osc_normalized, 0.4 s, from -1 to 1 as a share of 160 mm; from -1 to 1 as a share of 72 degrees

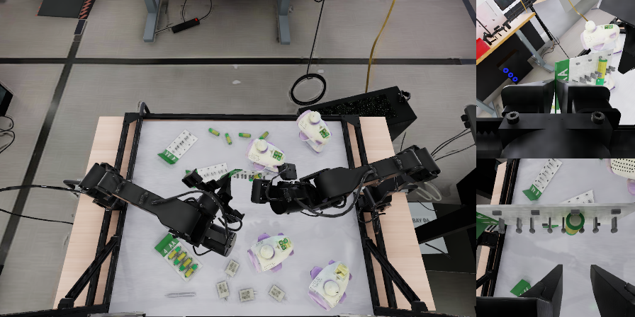R -22 -58 251, 38 57 -72, 15 -81 -57, 20. L -7 42 309, 86 -44 -27, -52 -69 -50, 1. Camera -287 16 1031, 42 0 -91, 1 -100 1

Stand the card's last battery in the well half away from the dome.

[0.008, 0.006, 0.002, 0.003, -0.001, -0.006, 0.54, 0.000, 0.000, 0.000, 0.000, 0.000, 0.000, 1.00]
